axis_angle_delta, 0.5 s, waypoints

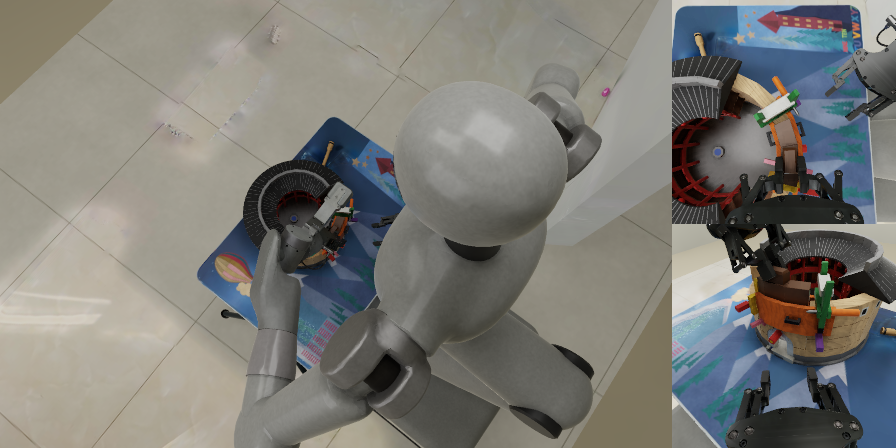R 179 -90 89, 71 62 -34, 66 -75 0, 40. L 263 -1 161, 1 -51 -86, -100 -6 2, 15. Camera 14 285 1431, 19 -23 -95, -78 -63 0

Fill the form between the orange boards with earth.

right position: 0.0 0.0 0.0; gripper: 4.0
left position: 0.0 -0.1 -1.5; rotation: -0.74 -0.06 -0.67 0.2; gripper: 0.0
